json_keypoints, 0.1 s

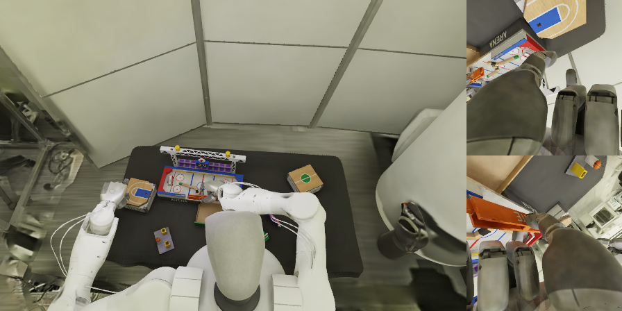R 442 173 117, -14 49 -86, -99 -8 11, 10, tips -45 -82 193, -43 -98 193, -28 -73 99, -8 -77 94, 10 -84 84. L 407 493 217, 49 13 -86, 84 21 50, 25, tips -49 76 194, -47 109 192, -28 77 99, -7 79 94, 11 85 83. Camera -85 15 1320, 54 2 -84, 7 -100 2
{"right": {"points": [458.4, 113.9, 220.6, 456.8, 174.0, 115.6, 426.7, 171.4, 119.0], "thumb": [-44.9, -81.6, 192.6], "index": [-42.6, -98.1, 193.2], "middle": [-28.3, -73.2, 99.3], "ring": [-8.2, -77.1, 94.1], "little": [10.2, -84.5, 84.1]}, "left": {"points": [348.2, 477.3, 320.8, 425.4, 497.8, 228.5, 387.7, 488.2, 205.8], "thumb": [-48.7, 75.6, 193.5], "index": [-47.1, 108.5, 191.5], "middle": [-28.2, 76.7, 99.1], "ring": [-7.4, 79.1, 94.0], "little": [11.2, 85.4, 83.4]}}

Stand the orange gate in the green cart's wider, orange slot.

{"right": {"points": [445.3, 59.0, 227.9, 428.6, 116.7, 123.5, 409.4, 111.4, 125.6], "thumb": [-45.2, -81.0, 193.0], "index": [-42.6, -98.2, 193.3]}, "left": {"points": [348.3, 477.2, 321.0, 426.1, 498.1, 229.1, 387.2, 488.1, 205.7], "thumb": [-48.6, 75.8, 193.5], "index": [-46.8, 107.9, 191.3], "ring": [-7.5, 79.2, 93.9]}}
